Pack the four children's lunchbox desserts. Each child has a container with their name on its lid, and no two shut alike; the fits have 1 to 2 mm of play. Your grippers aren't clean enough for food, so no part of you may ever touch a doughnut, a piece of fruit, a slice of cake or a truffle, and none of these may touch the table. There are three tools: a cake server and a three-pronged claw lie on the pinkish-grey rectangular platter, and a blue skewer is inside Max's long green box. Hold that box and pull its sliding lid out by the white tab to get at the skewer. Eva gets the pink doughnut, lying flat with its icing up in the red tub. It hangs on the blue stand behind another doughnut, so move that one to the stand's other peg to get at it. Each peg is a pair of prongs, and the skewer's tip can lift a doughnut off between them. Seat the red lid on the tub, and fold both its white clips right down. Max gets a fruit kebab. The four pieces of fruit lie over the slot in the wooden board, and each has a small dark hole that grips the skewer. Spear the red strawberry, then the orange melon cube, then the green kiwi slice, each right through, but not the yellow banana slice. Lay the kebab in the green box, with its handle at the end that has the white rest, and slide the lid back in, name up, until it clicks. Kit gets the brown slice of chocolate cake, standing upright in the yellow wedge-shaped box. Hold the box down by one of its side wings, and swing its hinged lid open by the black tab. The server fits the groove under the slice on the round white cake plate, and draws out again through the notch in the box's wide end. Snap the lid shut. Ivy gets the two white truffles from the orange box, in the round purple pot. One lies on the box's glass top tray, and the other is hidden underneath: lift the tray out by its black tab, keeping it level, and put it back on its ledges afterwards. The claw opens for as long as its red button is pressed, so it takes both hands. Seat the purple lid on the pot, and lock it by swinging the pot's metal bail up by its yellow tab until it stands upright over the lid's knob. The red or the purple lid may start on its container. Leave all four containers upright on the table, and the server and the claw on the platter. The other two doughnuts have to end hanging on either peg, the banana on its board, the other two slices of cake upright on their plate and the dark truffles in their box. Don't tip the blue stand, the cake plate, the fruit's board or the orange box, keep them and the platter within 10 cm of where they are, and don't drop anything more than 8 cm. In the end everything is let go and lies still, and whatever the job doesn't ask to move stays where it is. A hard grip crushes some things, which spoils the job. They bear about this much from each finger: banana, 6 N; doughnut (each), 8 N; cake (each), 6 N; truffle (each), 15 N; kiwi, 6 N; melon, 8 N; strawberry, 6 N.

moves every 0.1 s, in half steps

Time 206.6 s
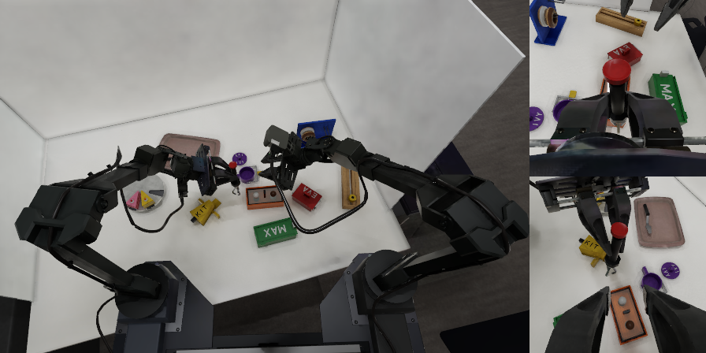C562 R498680351425564515521502598032 L480689354580559510522488403012

L543516499509516498490
L539514507510512500490
L545516505510514500490
L541514506507512499490
L532514505506510501490
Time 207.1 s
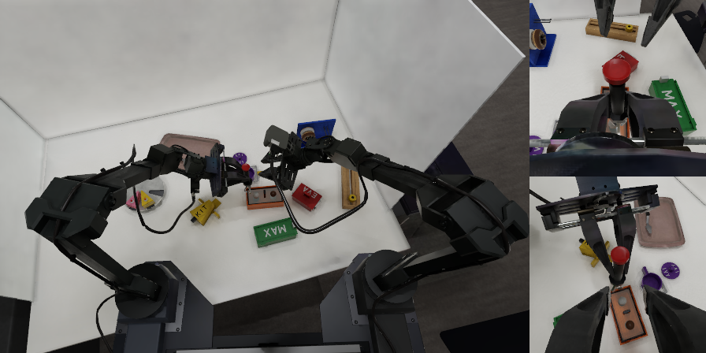C562 R498680351425564515521502598032 L488689354581558508512497401012

L523518507503506500490
L518524506501506502490
L514528504
L514528504498504501490
L515526503500504500490
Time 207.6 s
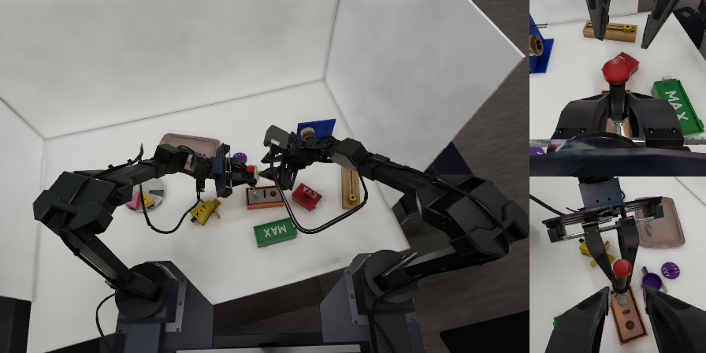C562 R498680351425564515521502598032 L492691355582557507508501400012

L512524503
L508518504
L505518503
L504516502
L504514502
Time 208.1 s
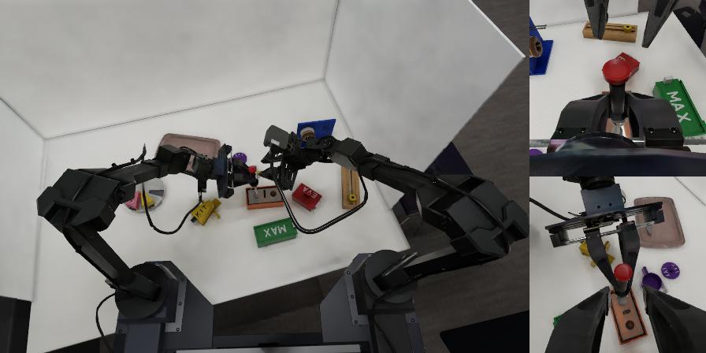C562 R498680351425564515521502598032 L492692355582557507508502400012

L504514502
L504510502
L501506502
L501504502
hold
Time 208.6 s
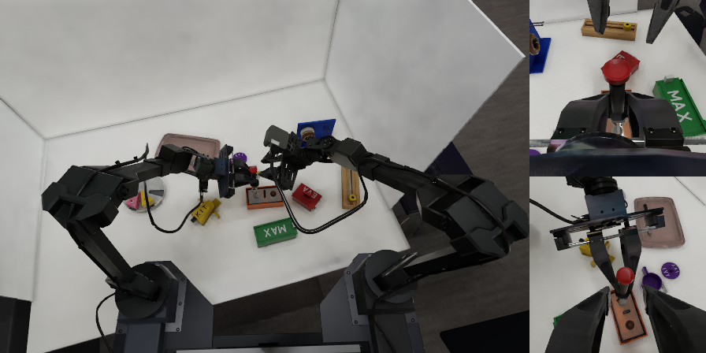C562 R498680351425564515521502598032 L493694355582557506508500400012

hold
hold
hold
R491500502498500501468
R481500502500500500469 L501498502502500499490
R477498506501502502483
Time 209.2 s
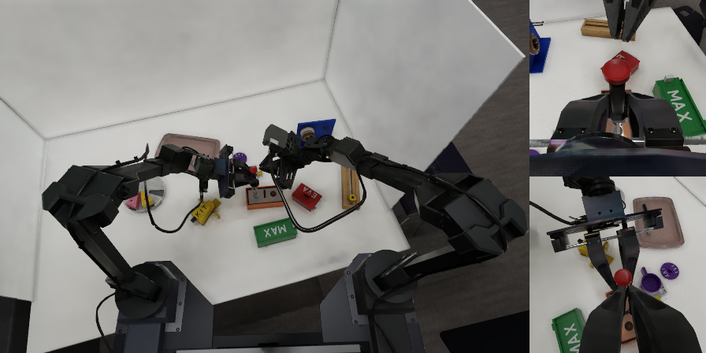C562 R497680352425564516522502598000 L493694355582557506507501400012

R471498502 L502498503500500497490
R473498501
R477498500
R483518498 L500512503
R489536496 L500522503
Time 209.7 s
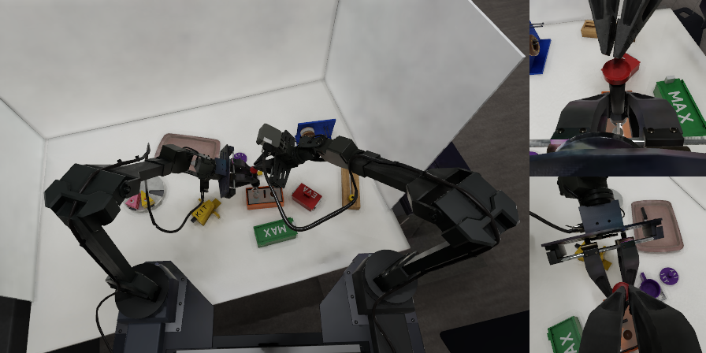C562 R493682354424563517522501598000 L493695356582557506507501400012

R492534493 L500520500
R495534491 L499514498
R497534490 L497510500
R498526488 L498508497
R498520488 L499504498
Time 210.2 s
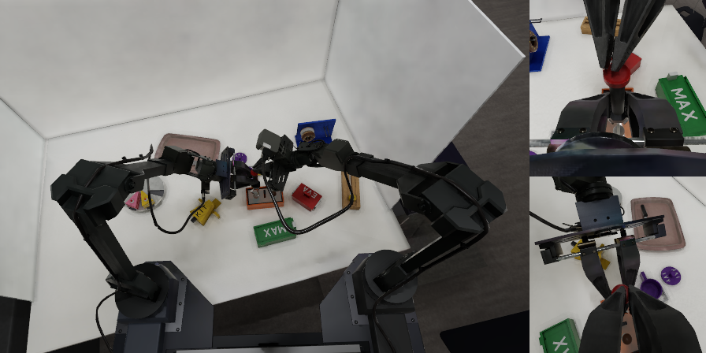C562 R492687354424562517523501597000 L494697356582557506507501400012

R500514490
R500520490 L499510498
R500526487 L498516497
R500528487 L499518498
R500522487 L498512497
